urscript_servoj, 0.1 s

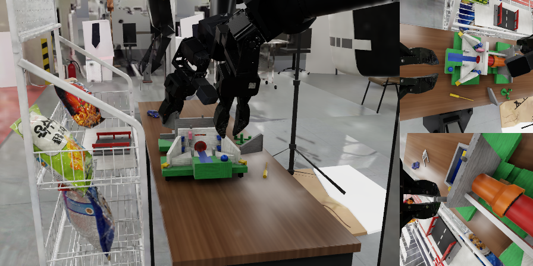R joints 89 -157 -55 -93 15 54 70, 533 -214 100, 28 -44 -85, 87 50 3, 9. L joints -84 57 -95 -108 35 38 -50, 438 151 162, -1 -42 -91, -100 2 0, 19. Camera 698 1046 438, -20 -94 -29, -98 21 0
servoj([1.5541, -2.7430, -0.9631, -1.6180, 0.2620, 0.9375, 1.2207]) # right
rq_move(230) # right
servoj([-1.4732, 0.9968, -1.6619, -1.8909, 0.6111, 0.6712, -0.8770]) # left
rq_move(202) # left

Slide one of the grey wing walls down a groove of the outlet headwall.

servoj([1.5627, -2.7462, -0.9638, -1.6083, 0.2613, 0.9353, 1.2149]) # right
rq_move(255) # right
